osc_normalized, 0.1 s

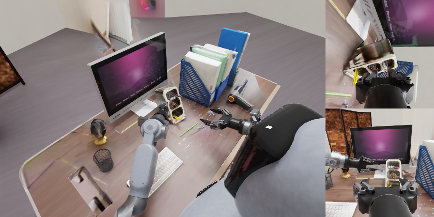R 417 -324 242, 93 27 -26, 28 -96 -3, 90. L 622 -234 188, 64 -68 -36, 32 -19 93, 29. Camera 31 179 879, 59 -39 -71, -54 -84 0

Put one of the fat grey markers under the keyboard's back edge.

[0.000, 0.000, 0.000, 0.000, 0.000, 0.000, -1.00, 0.007, -0.026, 0.004, -0.011, 0.016, -0.009, 0.38]
